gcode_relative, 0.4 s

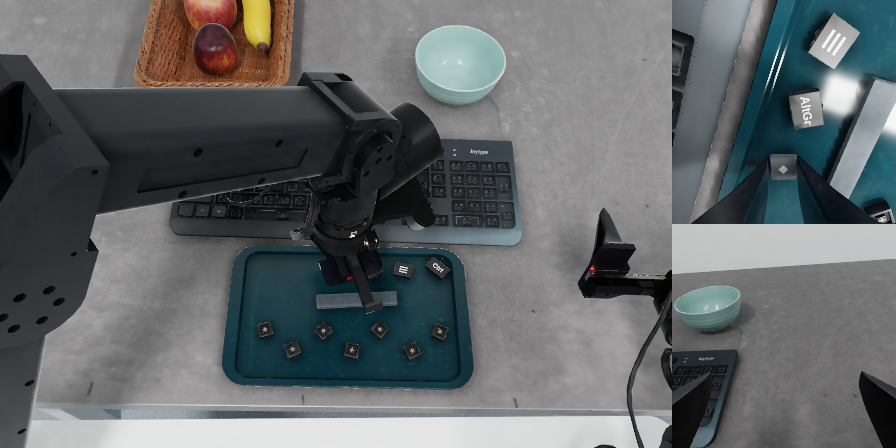R 239 -304 127, 97 0 -24, -2 -100 -7, 88. L 244 -1 24, 0 1 -100, -95 -30 0, 14. Camera -33 5 623, 48 0 -87, -1 -100 0

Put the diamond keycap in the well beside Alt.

T2 G91 G1 X10.0 Y14.0 Z21.0 A-1.0 B-2.4 C-2.7 S7.3
